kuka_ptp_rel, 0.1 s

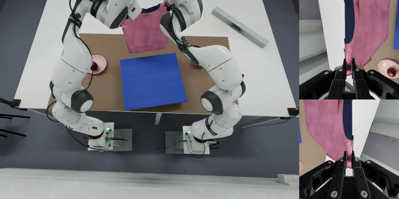R joints 4 9 29 -68 -22 117 -73, 649 -85 568, 68 13 -72, 68 27 69, 12. L joints -16 4 -23 -68 30 103 53, 607 140 567, 65 12 -75, -76 0 -65, 12. Camera -146 -24 1179, 33 2 -94, 4 -100 0

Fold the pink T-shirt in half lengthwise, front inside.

R: PTP_REL {A1 0.24, A2 -0.02, A3 -0.29, A4 0.02, A5 0.06, A6 0.01, A7 -0.03}
R: GRIP(0.3)
L: GRIP(0.0)
